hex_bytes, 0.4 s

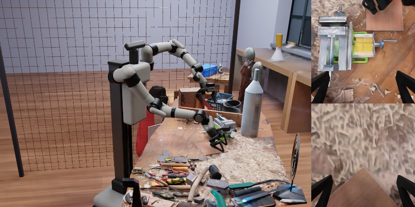R 412 833 1518, 61 74 -28, -42 0 -91, 88. L 355 647 1801, 20 80 -56, -95 2 -31, 90. Base. Camera 869, 0 34 94, 100 0 0

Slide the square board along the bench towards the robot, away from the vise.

7697F08D77AF806836016800800800800800800000800800800
